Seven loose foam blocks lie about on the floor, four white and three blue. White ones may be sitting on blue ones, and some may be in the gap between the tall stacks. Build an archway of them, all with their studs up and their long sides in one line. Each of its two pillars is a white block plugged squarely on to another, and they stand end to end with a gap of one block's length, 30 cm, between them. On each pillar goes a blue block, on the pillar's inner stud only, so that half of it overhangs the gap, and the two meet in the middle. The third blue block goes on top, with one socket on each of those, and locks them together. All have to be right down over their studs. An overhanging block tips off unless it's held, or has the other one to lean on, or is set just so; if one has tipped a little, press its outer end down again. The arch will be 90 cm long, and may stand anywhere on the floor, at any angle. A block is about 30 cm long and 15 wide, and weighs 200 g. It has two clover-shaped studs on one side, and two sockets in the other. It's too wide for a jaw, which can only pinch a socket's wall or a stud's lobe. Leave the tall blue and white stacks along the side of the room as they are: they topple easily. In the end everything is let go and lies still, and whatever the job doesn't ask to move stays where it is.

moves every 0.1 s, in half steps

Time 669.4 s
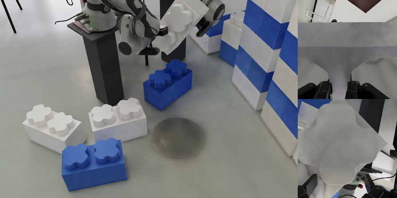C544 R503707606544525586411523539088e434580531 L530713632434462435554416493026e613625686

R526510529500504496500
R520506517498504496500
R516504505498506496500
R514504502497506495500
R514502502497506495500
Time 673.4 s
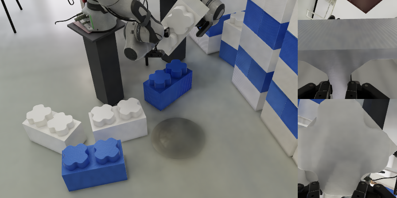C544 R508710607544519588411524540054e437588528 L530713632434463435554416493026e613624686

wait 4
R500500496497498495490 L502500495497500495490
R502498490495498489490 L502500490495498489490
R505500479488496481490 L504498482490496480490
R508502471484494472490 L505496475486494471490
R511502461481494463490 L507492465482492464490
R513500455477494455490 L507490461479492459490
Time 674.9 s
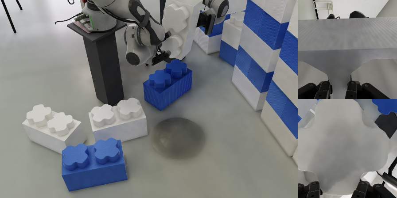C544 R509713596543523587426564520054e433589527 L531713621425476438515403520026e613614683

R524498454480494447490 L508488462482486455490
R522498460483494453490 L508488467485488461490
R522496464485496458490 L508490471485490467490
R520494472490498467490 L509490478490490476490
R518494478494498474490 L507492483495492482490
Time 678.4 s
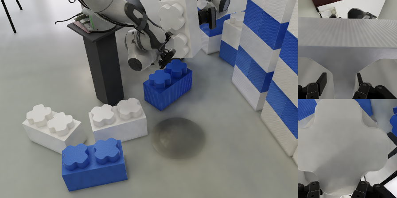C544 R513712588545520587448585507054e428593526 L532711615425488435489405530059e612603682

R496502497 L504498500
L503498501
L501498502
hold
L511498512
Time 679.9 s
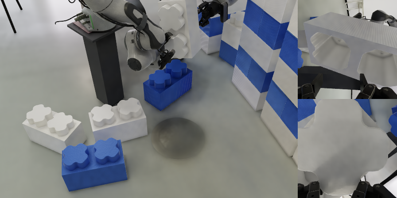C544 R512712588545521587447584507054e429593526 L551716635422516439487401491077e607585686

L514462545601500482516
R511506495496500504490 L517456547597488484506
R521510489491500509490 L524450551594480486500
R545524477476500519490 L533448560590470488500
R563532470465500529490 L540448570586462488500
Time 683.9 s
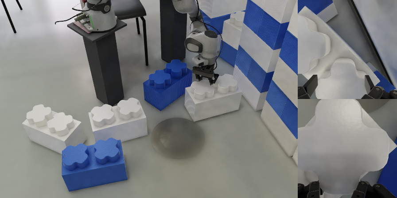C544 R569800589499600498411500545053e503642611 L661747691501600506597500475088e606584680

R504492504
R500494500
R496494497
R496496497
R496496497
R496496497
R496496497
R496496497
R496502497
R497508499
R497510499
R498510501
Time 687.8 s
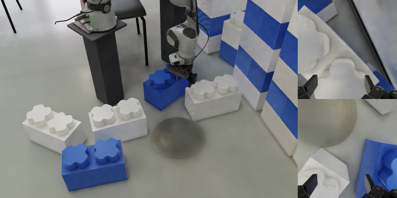C544 R529779569493599509420489559088e504609581 L661747691502600506597500476088e606585680

R305448456509514504500
R308452454507514505500
R312454452507514505500
R315456448506514504500
R317458449504512504500
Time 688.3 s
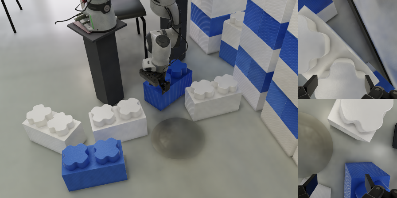C544 R492778557488598514429481568088e490606555 L661747691501600506597500476088e606584680

R319462448504512503500
R321464447503512501500
R322466445503514501500
R320470441502514499500
R317472440499514498500
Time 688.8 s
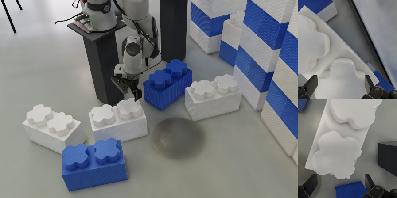C544 R457776545486597518439477576088e466606534 L661747691501600506597500476088e606584680

R319474439496514497500
R320476441496514497500
R321478443496512496500
R323480442493512495500
R325482438490512494500
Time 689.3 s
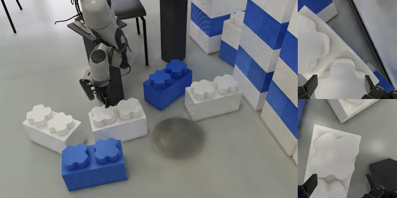C544 R420776534488598519450478584088e435606524 L661747691501600506597500476088e606584680

R323484435489514492500
R323488435487514491500
R323490435486514489500
R323496439484514490500
R323502439483514488500
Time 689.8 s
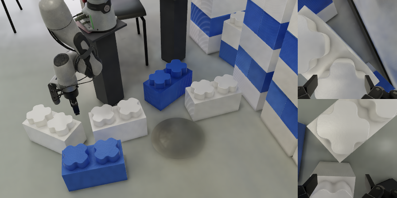C544 R384776523493599512461486591088e403606527 L661747691501600506597500476088e606584680

R332512442481512489500
R340522445481510489500
R370534452482506491500
R400546454484504490500
R444548461487502493500
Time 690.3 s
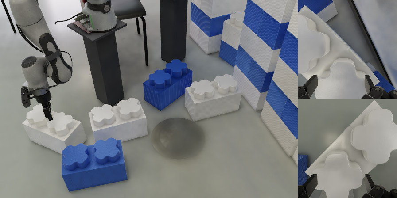C544 R354780517497600505469495595088e379610538 L661747691501600506597500476088e606584680

R473548464488498495500
R498534470492496497500
R510520475494494496500
R512508478494494496500
R509498482495494498500
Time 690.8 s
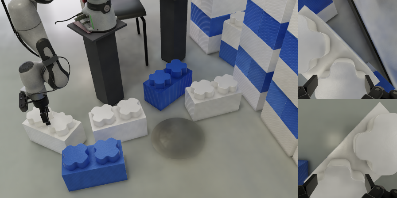C544 R351786515498600502470497595088e376617540 L661747691501600506597500476088e606584680

R507494483495496498500
R508494485495496498500
R507494487496496497500
R504494494
R501494497
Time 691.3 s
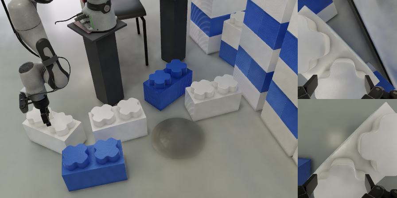C544 R352786513499600501467499595088e376617540 L661747691501600506597500476088e606584680

R498494501
R500494500
R500494500
R502494499
R503496501
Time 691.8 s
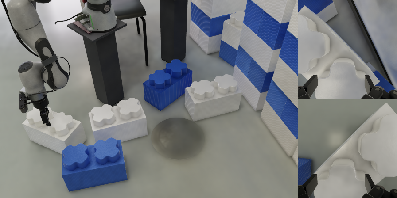C544 R352785513499600500467500595088e375617541 L661747691501600506597500476088e606584680

R501496502
R502498504
R502498504
R503498505
R502498504
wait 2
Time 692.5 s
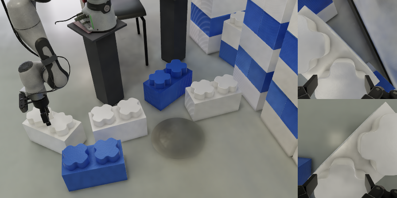C544 R352785513500600501468499595088e375617541 L661747691501600506597500476088e606585680

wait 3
R496514493 L504514500
R494528488 L510528502
R494548488 L511548504
R495570487 L512568505
R495586491 L510586506
R497598495 L510594506
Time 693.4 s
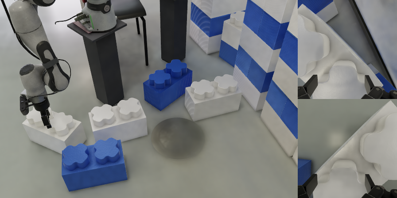C544 R352790512499600500467500595088e376621541 L661752692500600507597502476088e607589680

R497590499 L509588504
R499580503 L508578503
R498560501 L512558501499500494500
R496542497 L515540499498500492500
R493530495 L517528498498500492500
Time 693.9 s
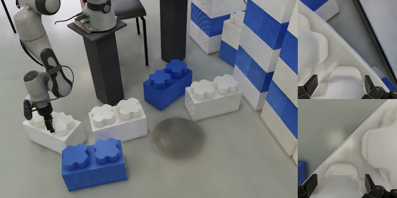C544 R353799513499600500468500595088e377630542 L660761693499600507597503475088e610597681

R493522495 L516520496498500492500
R494520496 L514518497499500494500
R497518499 L513518498499500494500
R498514501 L509518500
R499510503 L505516502
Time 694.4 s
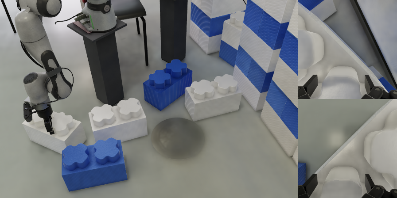C544 R353801512500600500467500595088e377633542 L661763692501600506597501475088e611598681

R497504504 L503510501
hold
R498496501
R500496500 L501496497
R501496502 L499494498
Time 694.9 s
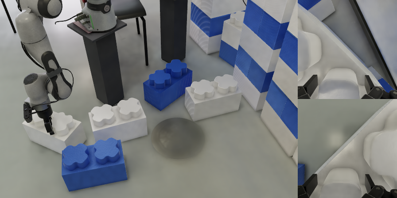C544 R352802512499600500468499595088e377634542 L662764693502600506597500475088e611600682

R501496502 L497496499
R501496502 L496496500
R501496502 L496496500
R501496502 L496496500
R501496502 L496496500
R501496502 L496496500
R503496501498500501460 L496496500500500500460
R503496501498500501460 L496496500500500500460
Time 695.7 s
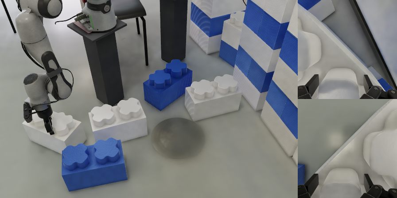C544 R352802512499600500468499595079e378634542 L662764693502600506597500475079e611600682

R503496501498500501460 L496496500500500500460
R501496502498500501460 L497496499500500500460
R500496500498500501460 L498496501500500500460
R499496498498500501460 L500496500500500500460
R499496498498500501460 L500496500500500500460
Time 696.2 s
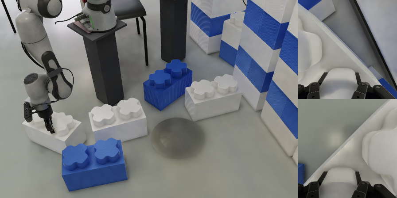C544 R353802513499600501468499595055e377633542 L662764693502600506597500475055e611600682

R499496498498500501460 L500496500500500500460
R499498498 L500496500500500500460
R500498496
hold
hold
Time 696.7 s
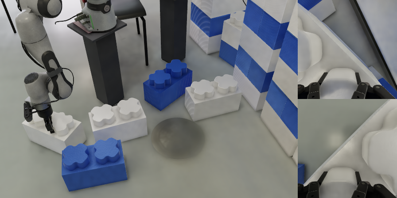C544 R352802513498600500468499595055e377633542 L661764693502600506597500475055e611599682

hold
R502486499 L500486500
R502472499 L499474503
R500442500499498498490 L499452503
R499416498501494497490 L497436504
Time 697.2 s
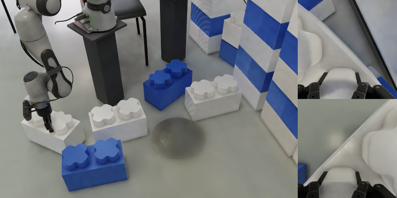C544 R352798512498600500467500595055e377629541 L662760692502600506597499475055e610596682

R492374497501480497490 L498424505
R484342499504468498490 L494416505
R489316510504450500490 L484418508500506504490
R497302521507440501490 L471420510500514504490
R526300534510436502490 L441428503499524507490
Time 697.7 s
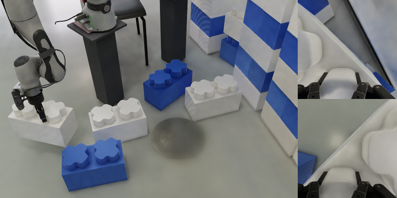C544 R349772509496600498447500585054e377605541 L661747693504600506596498471055e606584682

R550302542512434501490 L417436495498530510490
R588318545513438500490 L398444480498526510490
R615330545514442497490 L393448467497520508490
R646362545512452496490 L392452456498514505490
R664388545508460498490 L395456452498510505490
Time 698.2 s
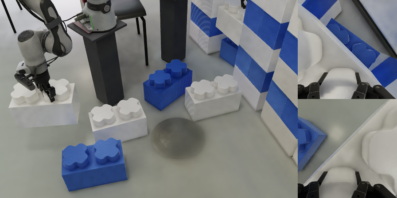C544 R367744514498600501422498562054e388576544 L643739689499600505591503459055e600573683

R676422547504470500490 L395458452499506503490
R681446543500478500490 L396460454499504503490
R680464537498486501490 L395464457499502503490
R675476530496492502490 L396466459
R675484521498496501490 L397470460498502501490
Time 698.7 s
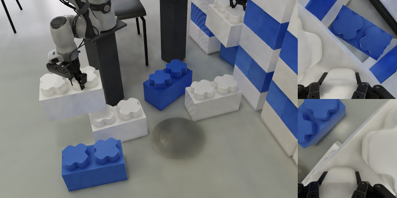C544 R404736523500600502414499551054e408566542 L623734681496600504588506453055e593565680

R676490516498496501490 L395472461498506501490
R677500513498496501490 L397476460498510501490
R675508514496494502490 L400478459499512498490
R660526515495496503490 L404482448499516498490
R645542516496496504490 L406486438499520498490
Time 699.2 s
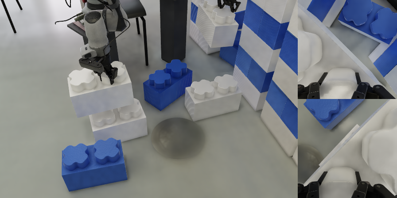C544 R438736530501600502412500547054e431566539 L602731674494600504582507443055e587561677

R604564510496498504490 L401490411497530499490
R572578500 L395492385496538497490
R536578486 L398494361496546497490
R512576476 L401498344496552497490
R502558472496504502490 L411500334494554496490
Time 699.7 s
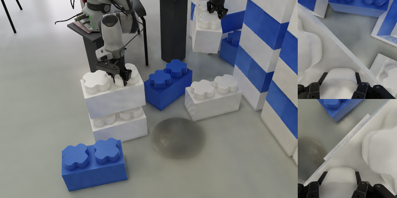C544 R450744534499600501411499545054e444575535 L582730654496600504560506420055e575560665

R497542472 L420504325495556498490
R497528472 L436508321495556498490
R495520473 L448512318496558500490
R495518473 L462516311495564498490
R495516473 L474522307495570498490
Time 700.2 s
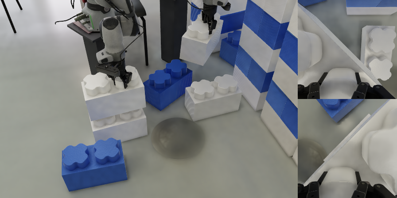C544 R450747533499600501411499546054e444579534 L568729623499600501524501403055e554561652

R495516478 L493532309498572496490
R495514487 L505542311499574494490e443574432
R497510495 L519554313501574493490
R497504499 L529562315500574491490
L535574330502570490490
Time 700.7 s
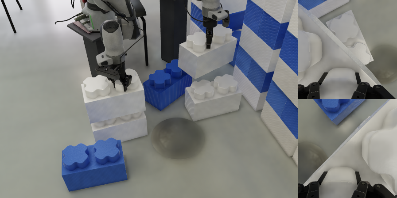C544 R450749531499600500412499547054e445581533 L567732591502600496478497403055e544569643

R498496501 L540582345502564490490
R498496501 L538592380504548491490
R498496501 L533598409505536493490
R499496503 L525592443504522496490
R501496502 L519582466505512497490
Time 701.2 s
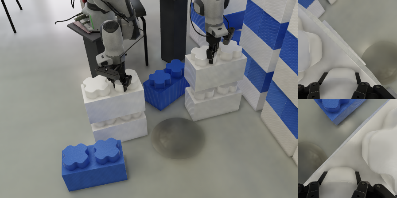C544 R450749530499600500411499546054e445581532 L570743574505600495453498412055e544584635

R501496502 L516560478504506498490
R501496502 L515538481
R501496502 L514524484
R501496502 L514516484
R501496502 L513516487
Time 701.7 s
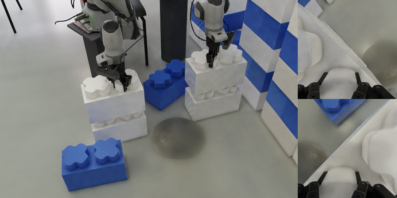C544 R450749531499600500411499546054e445581533 L571747573506600495452499412055e544589634

R501496502 L512516489
R501496502 L512516492
R500496500 L509514495
R500496500 L504508498
R502496499
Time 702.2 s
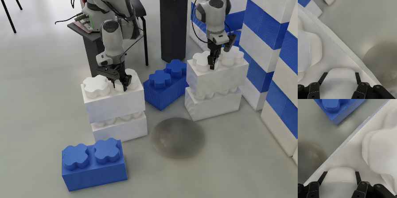C544 R450749531499600500411499546054e445581533 L573750571506600496451499413055e545591633

hold
L496496502
L496496502
L496496502
L496496502
L496496502
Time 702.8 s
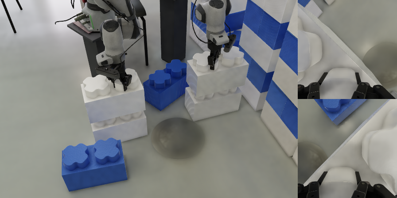C544 R450748531499600500411499546054e445580533 L573750571506600496451500413055e545591633

L496496502
L496496502
L496496502
R500512500 L500502500
R501522497501496502490 L501508497503500501490
R501522497 L501508497
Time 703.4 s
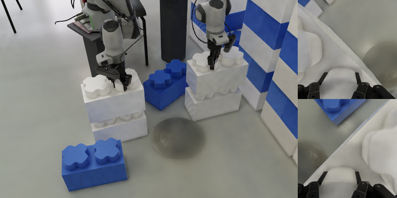C544 R450748531498600499411499546054e445580533 L572750571506600497451500413055e545591633

R501522497 L503508496
R501522497 L504508496
R501520497 L504508496
R501528497 L504518496
R499534498 L504528496
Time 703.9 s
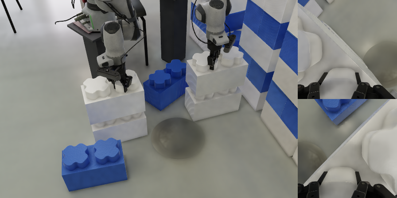C544 R450751530498600500411498545054e446583532 L572750571505600498451500413055e545592633

R501542497 L505542493
R502548495 L506554490
R503552496 L504562491
R504554498 L504564491498498501490
R502552504 L503562496
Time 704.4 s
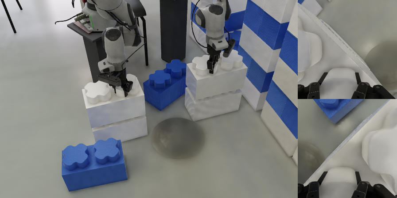C544 R450759531497600501411497545054e447590529 L572757572506600499451502413055e545598631

R502548508 L500558500
R503534505 L500542500
R502520504 L500530496
R503508501 L503518492494498501490
L502512490494498501490
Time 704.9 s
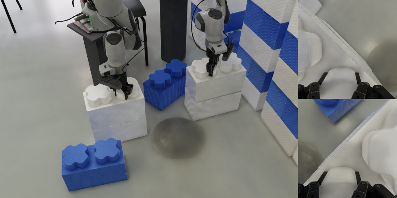C544 R450764531497600501411497545054e448597528 L572762573505600500452503412055e545602630

L503512492494498501490
L503510492494498501490
R503502501 L503510492
R504502503 L504508494
L502506495
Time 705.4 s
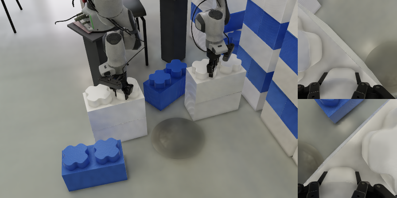C544 R450764531497600500410498544054e448597528 L572763572505600498453500412055e547603630

L500502496
L498500496
hold
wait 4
R501498502
R500496500 L499500503
